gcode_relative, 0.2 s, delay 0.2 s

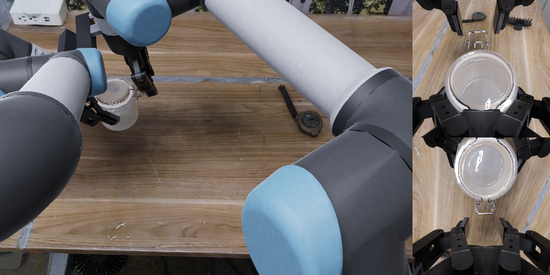R 567 255 217, 5 -20 -98, 98 21 0, 43. L 552 330 161, 10 -71 -69, -99 -13 0, 76. Camera -35 134 869, 58 1 -81, 1 -100 0

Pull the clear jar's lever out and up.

T1 G91 G1 X2.4 Y-11.6 Z4.3 A0.0 B-0.1 C0.1 S85.0
T2 G91 G1 X8.7 Y33.3 Z-16.7 A0.0 B0.0 C0.0 S60.0
